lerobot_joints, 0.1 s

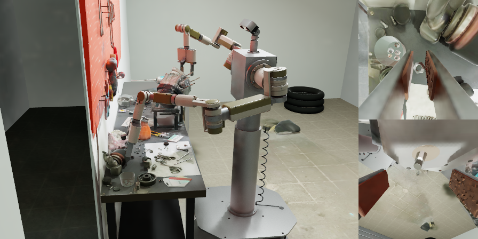R joints 28 12 -111 106 115 -5, 308 -480 360, -2 -2 -100, 66 -75 0, 84. L joints 7 72 -61 -71 77 -49, 700 280 124, 27 8 -96, 8 -100 -6, 15. Camera 609 1837 867, -10 -93 -34, -99 11 0
{"right_j1.pos": 28.2, "right_j2.pos": 12.0, "right_j3.pos": -110.6, "right_j4.pos": 106.1, "right_j5.pos": 114.7, "right_j6.pos": -5.4, "right_grip.pos": 100, "left_j1.pos": 7.0, "left_j2.pos": 71.7, "left_j3.pos": -61.1, "left_j4.pos": -71.2, "left_j5.pos": 76.7, "left_j6.pos": -49.2, "left_grip.pos": 18}

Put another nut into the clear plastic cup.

{"right_j1.pos": 28.2, "right_j2.pos": 12.0, "right_j3.pos": -110.6, "right_j4.pos": 106.1, "right_j5.pos": 114.7, "right_j6.pos": -5.4, "right_grip.pos": 100, "left_j1.pos": 5.8, "left_j2.pos": 62.3, "left_j3.pos": -65.5, "left_j4.pos": -76.8, "left_j5.pos": 76.2, "left_j6.pos": -41.2, "left_grip.pos": 0}
